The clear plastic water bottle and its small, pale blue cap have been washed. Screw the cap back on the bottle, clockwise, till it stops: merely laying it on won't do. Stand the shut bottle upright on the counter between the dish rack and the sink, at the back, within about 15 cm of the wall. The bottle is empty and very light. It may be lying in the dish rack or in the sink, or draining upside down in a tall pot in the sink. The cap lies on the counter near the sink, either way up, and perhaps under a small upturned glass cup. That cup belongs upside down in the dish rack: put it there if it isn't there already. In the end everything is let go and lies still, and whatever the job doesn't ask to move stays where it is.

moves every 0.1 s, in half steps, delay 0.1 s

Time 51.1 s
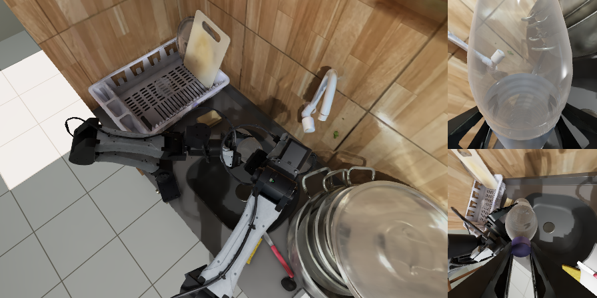C563 R522669328484573566578551463029 L520689347597522511493569428077

R502490490498512510490
R504490489498512510490
R504490489498512510490
R502490490498512510490
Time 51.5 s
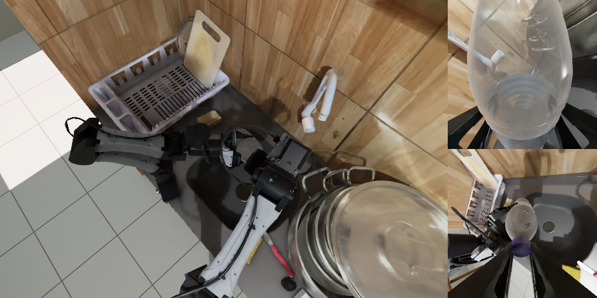C563 R522668328484573566578551463029 L520689347597521510493568427077

R503490491498512510490
R503490491500510510490
R503492493499510508490 L499502504
R503494495499508508490 L499504506
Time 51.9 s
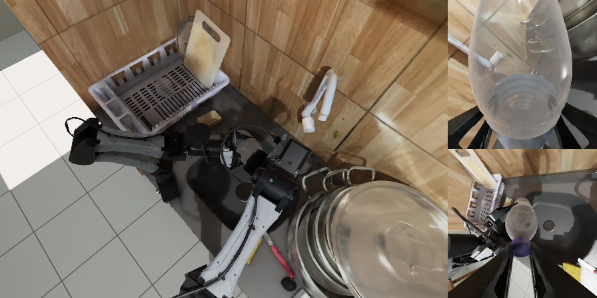C563 R522668327484574565577551461029 L520689346597521508492568427077

R504494497501506506490 L499504508502494502490
R504494499501506504490 L499504508502494502490
R502496502 L498506510503494504490
R503496504 L498506510501494504490
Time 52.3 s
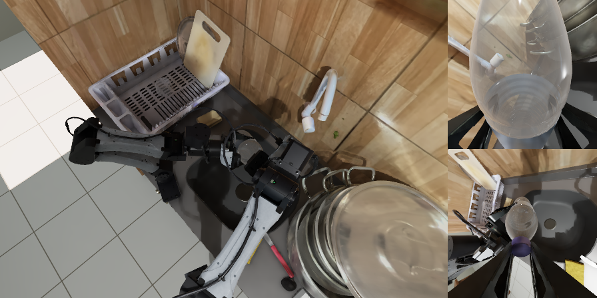C563 R522668326483574565574553458029 L520689345598520507491568427077

R503496504 L498506510501494504490
R503496504 L498506510501494504490
R502496502 L498506510501494504490
R502496502 L498506510501494504490
R502496502 L497506509501494504490
L497506509501494504490
L497506509501496504490
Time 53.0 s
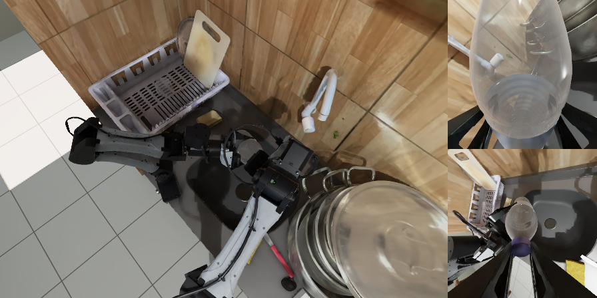C563 R522668326483574565573554458029 L520689345598520508492568427077

L499508508
L499508506
L499510506
L499510506
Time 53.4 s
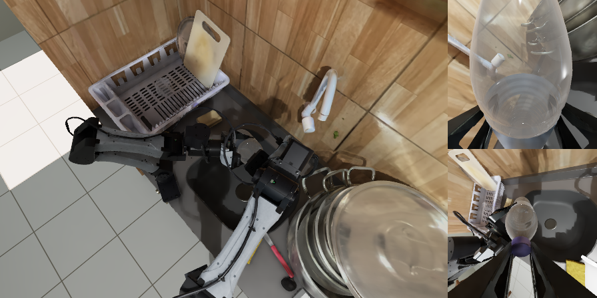C563 R522667326483574566573554458029 L521688345598520508492568427076

L499510506
L499510504
L499512504
L498512502
L498512502
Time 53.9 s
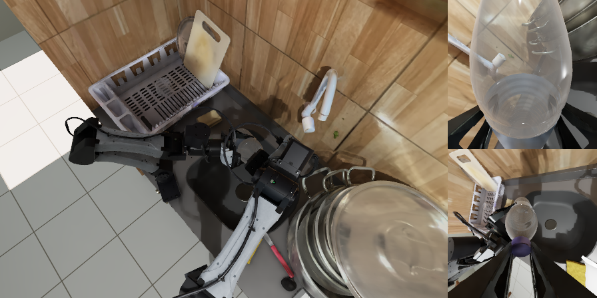C563 R522667327483573566573554458029 L521688346598520509493568427076

R502504498500498498522 L498514500
R502504498500498498522 L498514500
R502502500501494494516 L499514494
R498498510506486487500 L504514463497518505490
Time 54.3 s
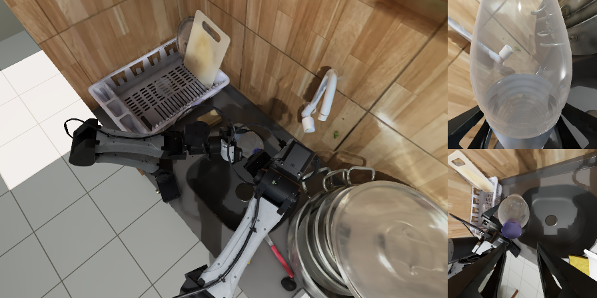C563 R522668325483575564567556452050 L520688352596519520501570428076

R496496513508484487500 L505514455496524503490
R500496512508486487500 L505512457496522503490
R505474493508488489500 L505510465496520503490
R510452472507490491500 L504508471496518503490
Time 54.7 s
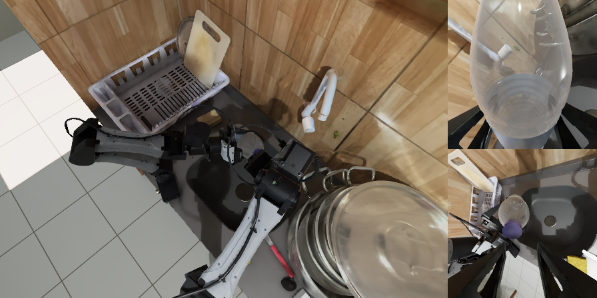C563 R523668325484575564569555453050 L520688351596520518499569428076

R508454470505494495500 L501508480498512502490
R505448457 L498504516489498496490
R500454447499494504500 L498500555482482489490
R495462454497494505500 L500496555482480489490
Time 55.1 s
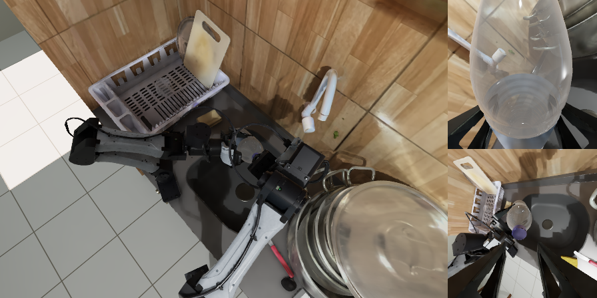C563 R525660321487573567573553456050 L520690349597522513495567426076

R492480473497494507500 L500484567481476483490
R486510488493492509500 L501474573478474477490
R487518496494494511500 L500476565482478478490
R492514499495494509500 L499478571480474477490
